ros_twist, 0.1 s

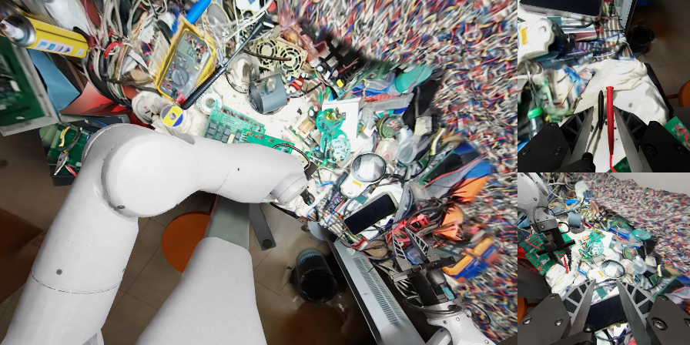R 258 -362 232, 48 47 -74, 70 -71 0, 30. L 225 -144 25, -17 -47 -87, -94 35 0, 29. Camera 414 100 770, -27 -15 -95, 42 -91 2

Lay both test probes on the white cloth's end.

right_twist: {linear: {x: 0.000, y: 0.000, z: 0.000}, angular: {x: 0.00, y: 0.00, z: 0.00}}
right_gripper: {position: 0.030}
left_twist: {linear: {x: -0.011, y: 0.001, z: 0.050}, angular: {x: 0.00, y: 0.00, z: 0.00}}
left_gripper: {position: 0.030}
